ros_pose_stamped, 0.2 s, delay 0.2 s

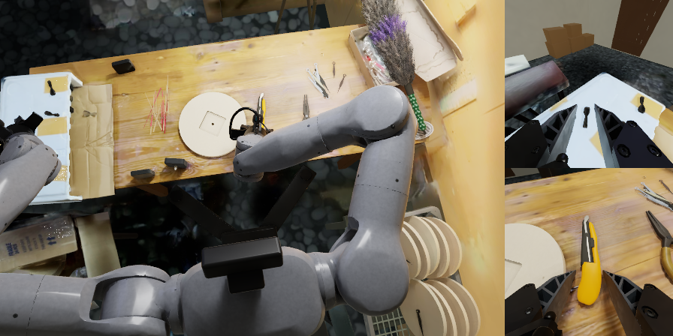R 406 -83 310, 54 -19 -82, -32 -95 1, 41. L 472 567 437, 61 55 -57, 68 -74 1, 26. Camera 97 -17 1287, 19 -3 -98, -15 -99 0
right_pose: {position: {x: 0.4057, y: -0.0830, z: 0.3100}, orientation: {x: 0.941, y: -0.155, z: 0.295, w: 0.051}}
right_gripper: {position: 0.0409}
left_pose: {position: {x: 0.4724, y: 0.5666, z: 0.4370}, orientation: {x: -0.824, y: -0.323, z: -0.434, w: 0.165}}
left_gripper: {position: 0.0260}

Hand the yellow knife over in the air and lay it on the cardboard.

right_pose: {position: {x: 0.4092, y: -0.0837, z: 0.3081}, orientation: {x: 0.940, y: -0.158, z: 0.297, w: 0.052}}
right_gripper: {position: 0.0000}
left_pose: {position: {x: 0.4722, y: 0.5665, z: 0.4370}, orientation: {x: -0.824, y: -0.324, z: -0.434, w: 0.165}}
left_gripper: {position: 0.0276}
